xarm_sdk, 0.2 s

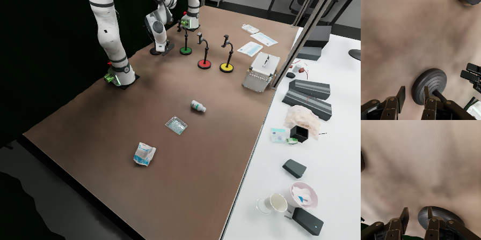R 50 -101 54, -33 51 -80, -37 -84 -38, 33. L -64 23 72, 22 -56 -80, 66 -52 54, 33. Camera 816 -1084 765, -29 49 -82, 85 52 1
right.set_servo_cartesian([50.4, -100.7, 53.7, -154.3, 28.1, -11.2])
right.set_gripper_position(322)
left.set_servo_cartesian([-63.6, 22.5, 71.9, 146.0, 14.8, 42.0])
left.set_gripper_position(318)

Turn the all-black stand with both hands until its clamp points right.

right.set_servo_cartesian([3.1, -140.2, 62.9, -147.0, 18.2, 5.3])
right.set_gripper_position(314)
left.set_servo_cartesian([-66.7, 4.0, 61.7, 145.2, 7.3, 25.3])
left.set_gripper_position(310)
